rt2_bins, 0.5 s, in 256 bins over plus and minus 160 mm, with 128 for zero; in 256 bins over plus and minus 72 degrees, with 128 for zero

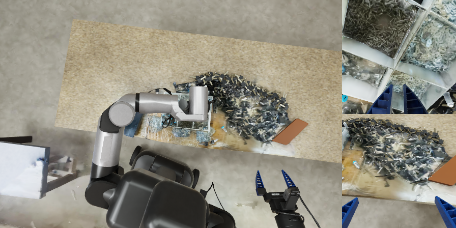R 240 -412 172, 76 31 -57, 37 -93 -2, 102. L 408 -36 77, 9 -11 -99, 75 67 0, 13. Camera 271 57 1034, 7 3 -100, 35 -94 0

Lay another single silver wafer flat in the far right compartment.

0 128 128 128 128 128 128 0 48 146 138 116 117 176 211
